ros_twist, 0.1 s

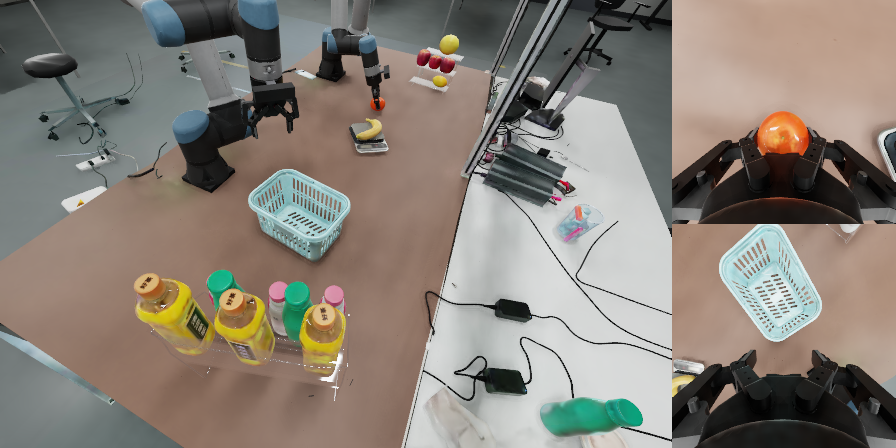R 330 -535 309, -1 0 -100, -66 -75 1, 85. L 393 284 46, 32 11 -94, 33 -94 0, 68. Camera 755 -1085 759, -23 59 -78, 90 43 7

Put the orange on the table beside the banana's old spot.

right_twist: {linear: {x: 0.000, y: 0.000, z: 0.000}, angular: {x: 0.00, y: 0.00, z: 0.00}}
right_gripper: {position: 0.085}
left_twist: {linear: {x: 0.002, y: -0.001, z: -0.029}, angular: {x: 0.00, y: 0.00, z: 0.00}}
left_gripper: {position: 0.028}
